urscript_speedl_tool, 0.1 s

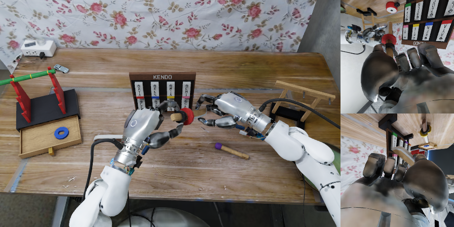R 94 690 482, -89 45 3, 21 48 -85, 24, tips 32 -142 244, 31 -176 244, 29 -143 144, 51 -138 138, 63 -148 117. L 24 620 419, 74 49 46, -22 -47 86, 32, tips -45 149 230, -44 193 230, -14 157 133, 6 160 130, 24 168 117. Camera 877, 0 82 57, 100 0 0

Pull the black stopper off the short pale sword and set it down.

speedl(in_tool([0.000, 0.000, 0.000, 0.00, 0.00, 0.00]), a=5) # right
rq_move(241) # right
set_thumb([0.000, 0.000, 0.000]) # right
set_index([0.000, 0.000, 0.000]) # right
set_middle([0.000, 0.000, 0.000]) # right
set_ring([0.000, 0.000, 0.000]) # right
set_little([0.000, 0.000, 0.000]) # right
speedl(in_tool([-0.021, 0.001, -0.101, 0.00, 0.00, 0.00]), a=5) # left
rq_move(210) # left
set_thumb([0.000, 0.000, 0.000]) # left
set_index([0.000, 0.000, 0.000]) # left
set_middle([0.000, 0.000, 0.000]) # left
set_ring([0.000, 0.000, 0.000]) # left
set_little([0.000, 0.000, 0.000]) # left
